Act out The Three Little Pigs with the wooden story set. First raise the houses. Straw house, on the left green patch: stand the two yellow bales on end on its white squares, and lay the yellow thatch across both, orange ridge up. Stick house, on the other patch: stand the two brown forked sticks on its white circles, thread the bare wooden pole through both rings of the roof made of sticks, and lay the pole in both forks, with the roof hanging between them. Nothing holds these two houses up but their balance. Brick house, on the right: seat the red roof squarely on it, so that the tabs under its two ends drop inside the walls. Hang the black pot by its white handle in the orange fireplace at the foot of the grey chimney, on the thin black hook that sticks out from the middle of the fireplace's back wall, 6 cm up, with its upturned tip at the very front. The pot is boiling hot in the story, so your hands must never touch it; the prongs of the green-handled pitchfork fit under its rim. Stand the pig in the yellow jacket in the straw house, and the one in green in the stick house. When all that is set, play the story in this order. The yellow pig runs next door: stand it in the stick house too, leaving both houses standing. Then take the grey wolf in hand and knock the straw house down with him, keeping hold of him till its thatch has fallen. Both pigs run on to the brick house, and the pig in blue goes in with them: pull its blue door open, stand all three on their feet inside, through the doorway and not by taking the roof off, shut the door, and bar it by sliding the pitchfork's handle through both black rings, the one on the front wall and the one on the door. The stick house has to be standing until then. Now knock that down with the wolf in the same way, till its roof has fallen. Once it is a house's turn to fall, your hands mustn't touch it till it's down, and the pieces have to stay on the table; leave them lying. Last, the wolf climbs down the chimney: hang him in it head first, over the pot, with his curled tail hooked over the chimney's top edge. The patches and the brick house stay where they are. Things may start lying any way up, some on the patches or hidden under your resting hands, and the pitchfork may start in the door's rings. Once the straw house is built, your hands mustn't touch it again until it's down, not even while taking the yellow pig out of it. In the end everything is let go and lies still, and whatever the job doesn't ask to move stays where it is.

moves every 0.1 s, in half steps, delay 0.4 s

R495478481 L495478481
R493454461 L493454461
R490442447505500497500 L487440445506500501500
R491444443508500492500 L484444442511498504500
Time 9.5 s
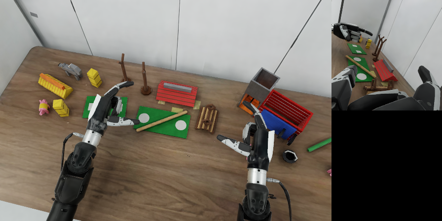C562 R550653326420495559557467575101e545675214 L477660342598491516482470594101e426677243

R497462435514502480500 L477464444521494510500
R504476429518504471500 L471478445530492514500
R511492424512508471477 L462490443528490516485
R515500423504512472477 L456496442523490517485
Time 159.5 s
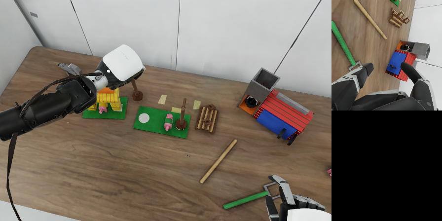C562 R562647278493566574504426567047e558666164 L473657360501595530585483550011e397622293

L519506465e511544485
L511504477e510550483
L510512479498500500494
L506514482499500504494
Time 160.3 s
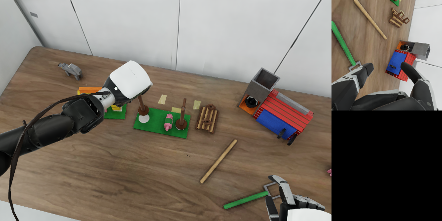C562 R562647278493566574504426567047e558666164 L478659349500596529585485551011e400633289

L507512484499500502494
L503504493
Le508518492
Le508518492
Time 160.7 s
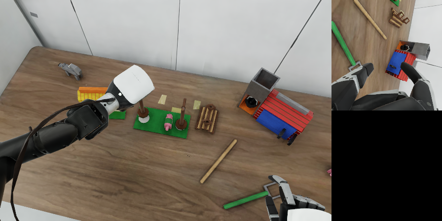C562 R562647278493566574504426567047e558666164 L480661346496595531585487551011e402637288

hold
hold
hold
hold
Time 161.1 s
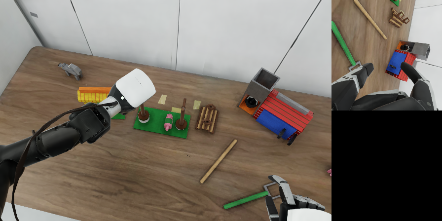C562 R562647278493566574504426567047e558666164 L480661345495595532585488551011e403640287

L498508499
L498512499504500499494
L500512498e508530482
L501512498e512532481
L503512495500500500494
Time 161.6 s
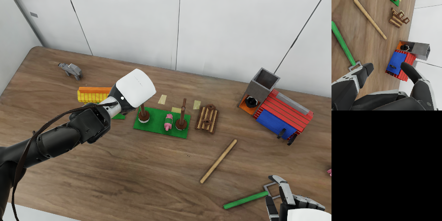C562 R562647278493566574504426567047e558666164 L480662345494595531585488551011e404642286

L500512498
L498510499
L498506500502500500514e508516490
L500504500502500501510e508516490
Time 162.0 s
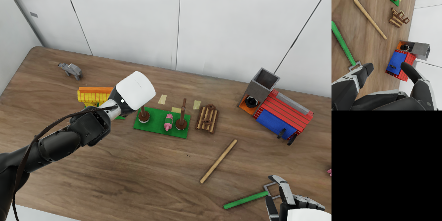C562 R562647278493566574504426567047e558666164 L480664345494594533585487551011e404645283

L502504500500500500505
hold
hold
hold
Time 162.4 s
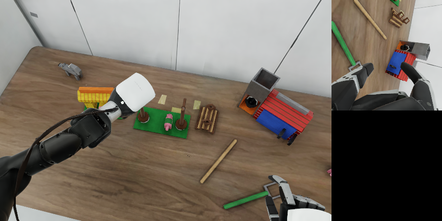C562 R562647278493566574504426567047e558666164 L480664345494594534585487551012e405647282

L501500496500500500523
L504496491500500500523
L503496493500500500514
L503496497500500500505
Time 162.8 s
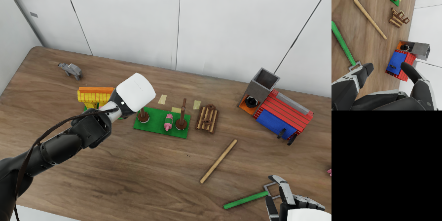C562 R562647278493566574504426567047e558666164 L480665345494594534585487551016e406648282

hold
hold
hold
hold
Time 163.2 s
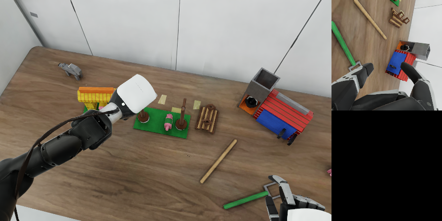C562 R562647278493566574504426567047e558666164 L480665344494594534585487551030e406648282

R487510505494496491500 L508490482
R476520512490494484500 L518480463
R460532522483488479500 L526476451501502496500
R451536528480486476500 L526480451501504494500e523530482
R447538529480486474500e504516542 L511486458500502484500e507544461
R445534529482484473500e500518545 L498492466500502471500
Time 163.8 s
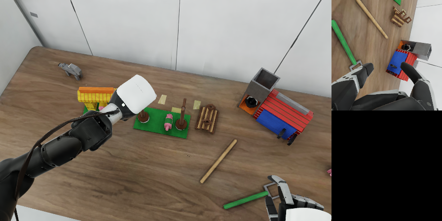C562 R561649278496569572500428569047e558666166 L480663341493594534584488552030e407649281

R446536531480484474496 L478496466500498465500
R446536533482486473500 L463498463500494463500
R446534533482486473495 L447500459502490465506e467562395
R444534532482484473500 L438500455502488465506e472564379
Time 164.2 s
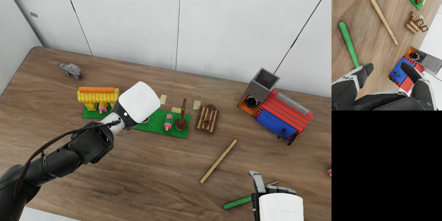C562 R552658283504580560482441579047e559668171 L485659333503594535584478550030e408654276

R450532530482486473495 L429504453503486467508
R451532530484488475500 L428504453503484469507
R464520523490490484500 L444508464499488480505e488532402
R466520520490492484500e513500548 L443508466500488482507e496528402
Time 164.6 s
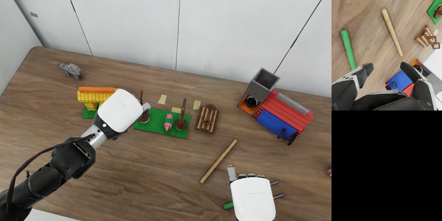C562 R543666288516586549465458584044e559671181 L477656327524589539574457552032e401663261

R472526521487494478500e517500554 L438500463503486477507
R470524519487492480500 L441500467503486479505
R476520520489496480500 L438504465502484481507
R480522519487498478500 L432502464501482479507e503510397
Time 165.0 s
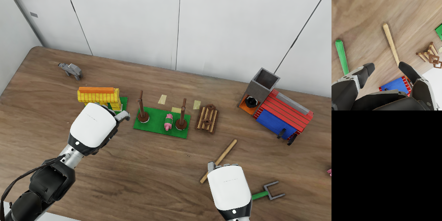C562 R536672292526587542456472585041e559673190 L466656320535583544561444556038e397669242

R477522518488498482500e509496555 L437500465502484481505e512508403
R483516516490500484500e516494550 L437502465502484481500
R491510514494500485500 L441500468502486483500
R496508511495502489500 L446502471503486487500
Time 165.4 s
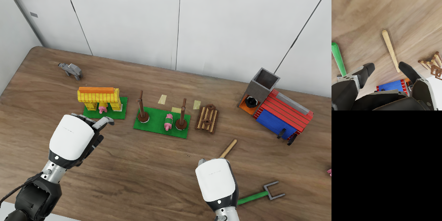C562 R532679295538586533451489586041e560673200 L454654314543574551545433559043e396672223

R497508507496502491500 L456504477502488489500e511496440
R497504505497502495500e506496519 L474504485501494494500e516500461
R497502503e512494516 L479502488501496494500
R499498502 L479498488501496494500
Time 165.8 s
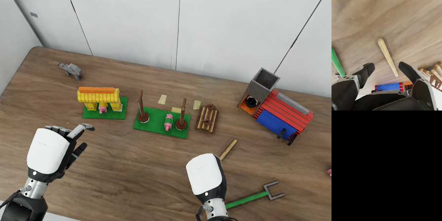C562 R531681297546584529451496587041e561672205 L445653309546569557534428560043e397672211

L479500488501494494500
L481500490501494496500
L484500491501496496500
L484498491501496496500
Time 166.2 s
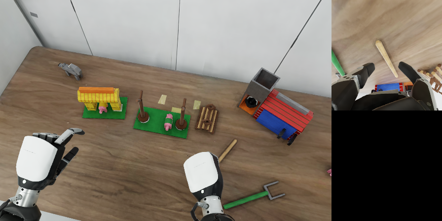C562 R530682297547584528451498587041e561672208 L441653306547566559528426561043e398671205

L484498491503496495500
L486500493501496496500
L493502496
hold
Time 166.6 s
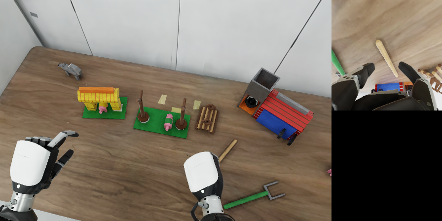C562 R530682298548583528452499588041e561672208 L438653305546565561524425561043e398670201

hold
hold
hold
R510514506
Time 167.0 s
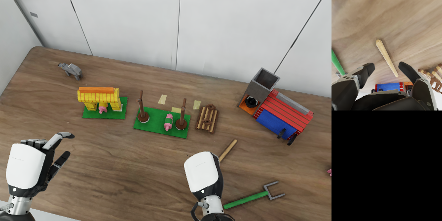C562 R530682298548583528452499588041e562672208 L436653304546563562522424561043e399670199

R516526509
R516526507
R513524505
R511522504
R511520502
R509518502
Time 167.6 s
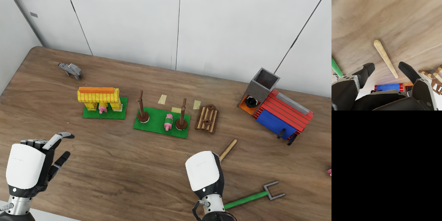C562 R532685299548583528452499588041e563671207 L436653304547563562522424561043e399670199

R507516503
R504512501
R504510501499498502476
R504510501500498502476
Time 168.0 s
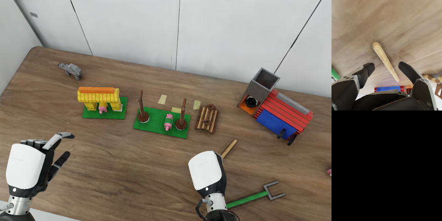C562 R534688300548583528452499588040e564671207 L436653304547563562522424561043e399670199

R506508501500500500493
R504506499
R504506499498500500486
R506506501498500500486
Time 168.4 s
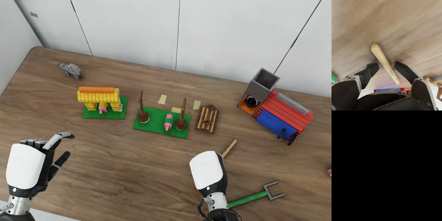C562 R535689301547583528451498587014e564671206 L436653304547563562522424561043e399670199

R504504499500500500495
R502506500
R502506500
R501506498
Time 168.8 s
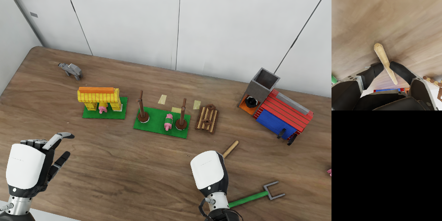C562 R535689301547583528451498587009e565671206 L436653304547563562522424561043e399670199

R501504498
R501504498
R501504498
R501504498
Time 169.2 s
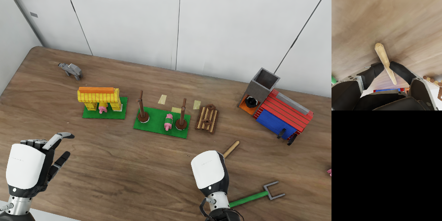C562 R535689301547583529451498587008e565671206 L436653304547563562522424561043e399670199

hold
hold
R500482500
R500464500
R496454501502496500496
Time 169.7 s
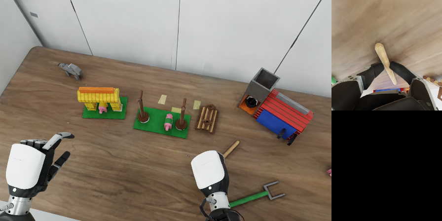C562 R535689301547583529451497587008e565671206 L436653304547563562522424561043e399670199

R493450506509492502497
R485458508516484509498
R481470505519478512498
R475478500520474516498
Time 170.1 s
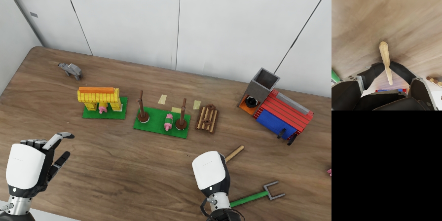C562 R536688300548584526452501588007e566670206 L436653304547563562522424561043e399670199

R474484494517474519498
R476488493515476521498
R476488495516476523498
R477488497516476523498
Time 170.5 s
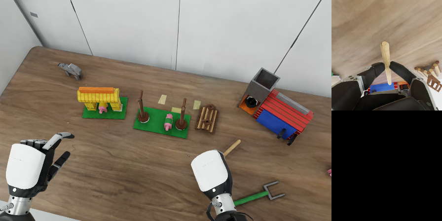C562 R532682300537584541440487579007e571668204 L436653304547563562522424561043e399670199

R479490499513478522498
R486492501509486514498
R489492505507488513498
R483488506508486515498
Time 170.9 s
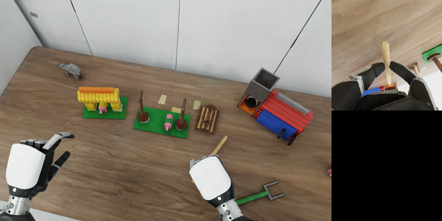C562 R526680299515583553431470566007e575666200 L436653304547563562522424561043e399670199

R483486508508484515498
R485486508507486511498
R489484515507488511498
R488484517508486515498
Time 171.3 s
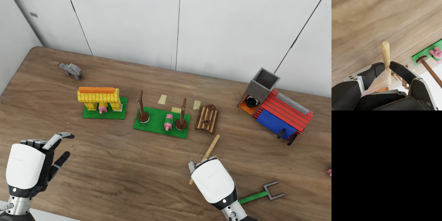C562 R524680298501582557429460558007e577664199 L436653304547563562522424561043e399670199

R491484516507490511498e518486527
R496486511505494505498e517488519
R495484505504496501498
R491484504
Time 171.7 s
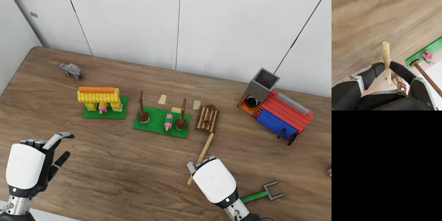C562 R522680299489580558428453551007e579663200 L436653304547563562522424561043e399670199

R491484504
R491484504
R492488502
R496494501
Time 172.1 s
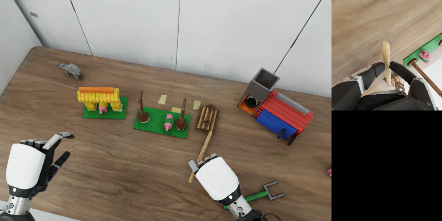C562 R523680300487580559428452550007e580662202 L436653304547563562522424561043e399670199

hold
hold
hold
R499498502502496500498
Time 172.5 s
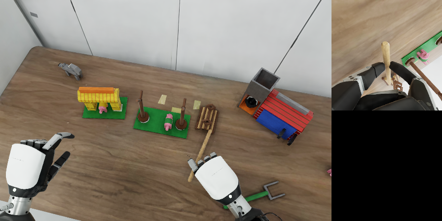C562 R522679300487579559428451549007e581662203 L436653304547563562522424561043e399670199

R499496506502492500498
R500496508501490498498
R505498511503492497498
R504498509503490497498
R502500510501490498498e527474529
R504500507500494498498e524478523
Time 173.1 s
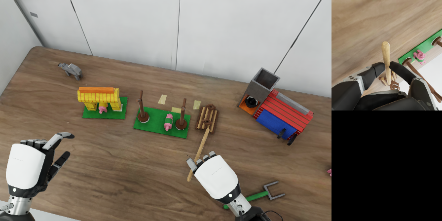C562 R521678301484578560426450546007e582661205 L436653304547563562522424561043e399670199

R505500505
hold
hold
hold
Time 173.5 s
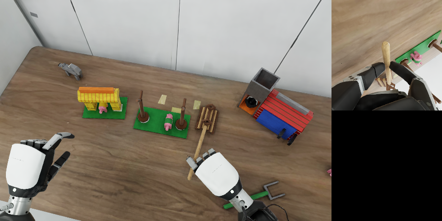C562 R521677302481578560424450541007e584659208 L436653304547563562522424561043e399670199

R507500503504498499498
R512496506506494499498
R513498513
R513500520
R510500524e515480529
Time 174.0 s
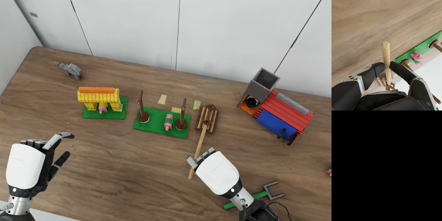C562 R522677302480577560423450540007e585658210 L436653304547563562522424561043e399670199

R508500527e514478534
R511502528
R511500528
R508500527
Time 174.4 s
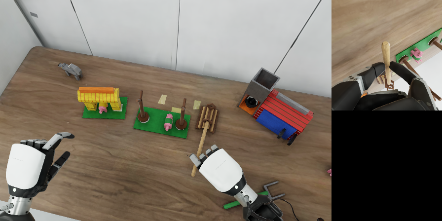C562 R524677306479576561423449537006e587656213 L436653304547563562522424561043e399670199

R506500527
R506500527e505486530
R504500528e505482532
R506500527
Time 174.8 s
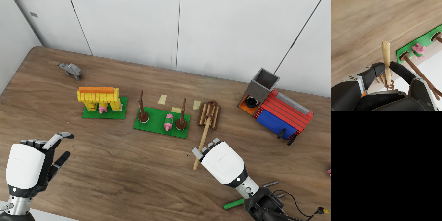C562 R526677310481577561422450538006e588653218 L436653304547563562522424561043e399670199

R509500529
R509498529
R506500527
R504500526
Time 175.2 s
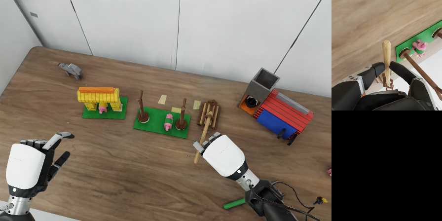C562 R527677315480577561422450537006e588651223 L436653304547563562522424561043e399670199

R502500526e499484531
R502498528e501480533
R504500528
R507498529
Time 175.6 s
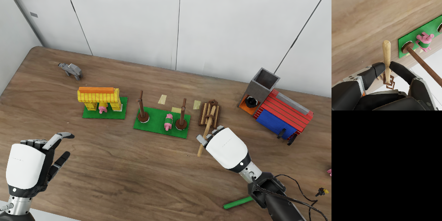C562 R529677320481577561422450538006e588650227 L436653304547563562522424561043e399670199

R506498527
R503500524
R500500500
R500500500
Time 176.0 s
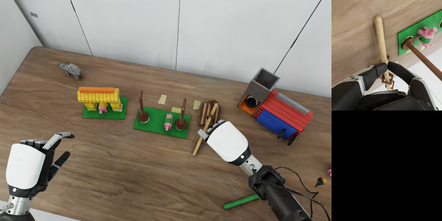C562 R531677325481577561422450538000e587647232 L436653304547563562522424561043e399670199

hold
R502504501
hold
hold
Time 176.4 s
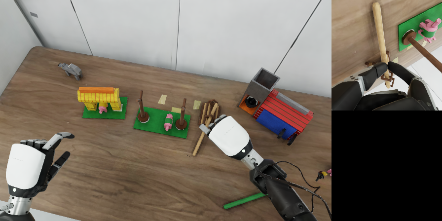C562 R531676328480576562422450536000e587647235 L436653304547563562522424561044e399670199

R498502499
R498502499
hold
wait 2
R499500494504502493500
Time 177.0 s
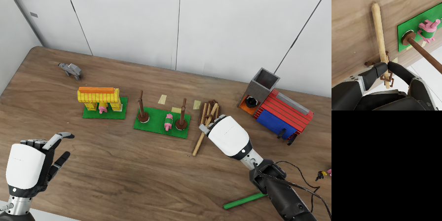C562 R531676328480577561422450537000e587647235 L436653304547563562522424561044e399670199

R495500489511506485500
R491500479515506476514
R489506472514506470506
R486506466511506469510
R484502465511506469510
R481506463509506469520
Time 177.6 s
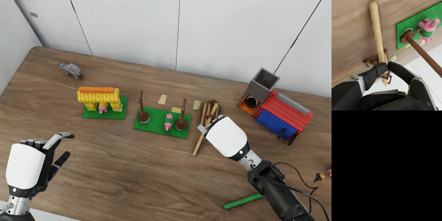C562 R530676326491573568417457536002e588647232 L436653304547563562522424561044e399670199

R482508465506506472518
R485508473502504481511
R487506480503504485513
R491508486503506485512e489520486
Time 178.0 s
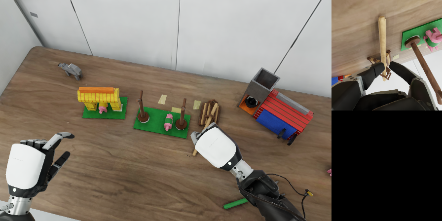C562 R527677322508568573411471537014e589648229 L436653304547563562522424561044e399670199

R489510486501508485508e484524485
R487510487500508490500
R487506489500504492500
R489510490499508488500
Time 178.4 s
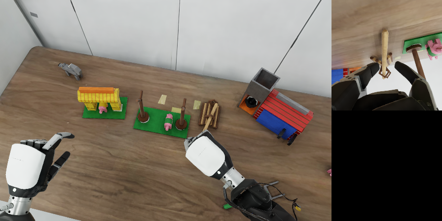C562 R526679318520564574410483539029e589649227 L436653304547563562522424561044e399670199

R492514492500512484500
R490508492500508492500
R490504492e488514493
Re494510493
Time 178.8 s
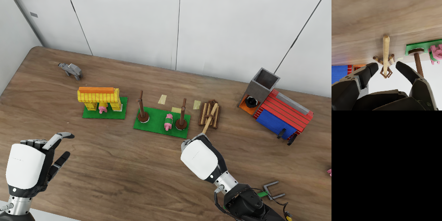C562 R525680317529562573411490544029e587651226 L436653304547563562522424561044e399670199

hold
hold
hold
hold
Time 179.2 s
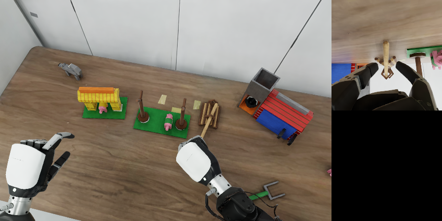C562 R523682315533561571412494547029e585653225 L436653304547563562522424561044e399670199

hold
hold
hold
R505510513
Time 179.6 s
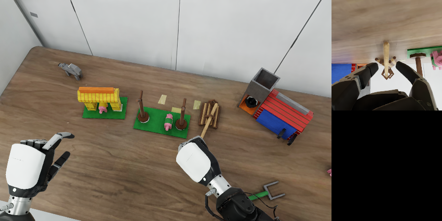C562 R523682315534561571412494547029e585654225 L436653304547563562522424561044e399670199

R512516524
R512516524
R509510522
R505506521
R505504519
R506504517
